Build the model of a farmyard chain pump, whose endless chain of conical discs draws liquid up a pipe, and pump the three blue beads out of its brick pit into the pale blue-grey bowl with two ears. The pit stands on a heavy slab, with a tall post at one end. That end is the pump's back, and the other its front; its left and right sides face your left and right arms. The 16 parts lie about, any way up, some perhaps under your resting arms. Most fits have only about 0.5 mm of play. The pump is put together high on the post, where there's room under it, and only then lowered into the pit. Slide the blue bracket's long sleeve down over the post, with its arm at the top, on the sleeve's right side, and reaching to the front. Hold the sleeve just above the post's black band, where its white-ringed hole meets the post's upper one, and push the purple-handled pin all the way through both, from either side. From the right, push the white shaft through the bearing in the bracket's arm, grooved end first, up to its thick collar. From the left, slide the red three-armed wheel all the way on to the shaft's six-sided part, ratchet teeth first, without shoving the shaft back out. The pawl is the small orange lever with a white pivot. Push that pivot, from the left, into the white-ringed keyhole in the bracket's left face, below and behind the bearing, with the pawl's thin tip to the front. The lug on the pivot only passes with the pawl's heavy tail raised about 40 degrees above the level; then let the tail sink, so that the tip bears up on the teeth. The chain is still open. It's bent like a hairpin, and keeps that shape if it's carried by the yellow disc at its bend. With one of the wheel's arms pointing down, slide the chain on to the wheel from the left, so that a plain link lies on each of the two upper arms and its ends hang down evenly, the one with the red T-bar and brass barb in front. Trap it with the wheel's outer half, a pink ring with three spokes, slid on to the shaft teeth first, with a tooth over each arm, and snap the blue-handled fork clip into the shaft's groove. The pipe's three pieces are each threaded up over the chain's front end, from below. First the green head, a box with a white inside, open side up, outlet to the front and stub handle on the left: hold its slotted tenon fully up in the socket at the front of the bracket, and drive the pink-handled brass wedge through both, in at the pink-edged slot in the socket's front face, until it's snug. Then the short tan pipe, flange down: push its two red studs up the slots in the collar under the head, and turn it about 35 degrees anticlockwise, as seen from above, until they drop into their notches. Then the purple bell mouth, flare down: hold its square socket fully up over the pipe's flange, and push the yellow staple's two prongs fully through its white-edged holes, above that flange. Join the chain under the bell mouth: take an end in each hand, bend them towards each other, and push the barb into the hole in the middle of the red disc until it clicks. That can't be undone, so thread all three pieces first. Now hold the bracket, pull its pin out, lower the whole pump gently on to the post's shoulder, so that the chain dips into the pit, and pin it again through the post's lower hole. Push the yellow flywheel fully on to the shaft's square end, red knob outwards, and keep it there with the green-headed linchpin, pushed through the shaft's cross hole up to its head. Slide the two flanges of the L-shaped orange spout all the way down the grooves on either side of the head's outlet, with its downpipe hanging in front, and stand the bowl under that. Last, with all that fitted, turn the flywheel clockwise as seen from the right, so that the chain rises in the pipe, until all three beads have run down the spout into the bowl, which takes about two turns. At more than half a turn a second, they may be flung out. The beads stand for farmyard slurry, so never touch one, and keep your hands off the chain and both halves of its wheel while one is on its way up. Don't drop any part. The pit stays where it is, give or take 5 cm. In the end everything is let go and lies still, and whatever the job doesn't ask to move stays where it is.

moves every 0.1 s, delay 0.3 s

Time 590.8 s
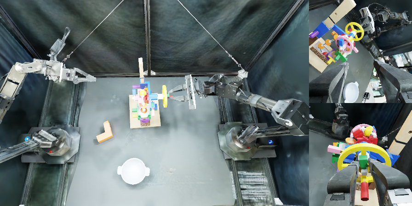C565 R515697352402516486482475595013 L444657345591541511540426446042

R500506503
R500506503
R501506503
R500506503
R500505503
R500506503
R500504502500501499514
R500501501500501500511
R500501501500500500508
R499496500
R507495501
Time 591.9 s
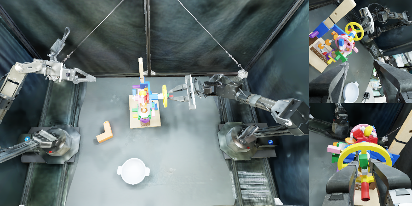C565 R515698352402517486482475595019 L444657345591541511540426446042

R515494501
R514493502
R513492502
R512493500
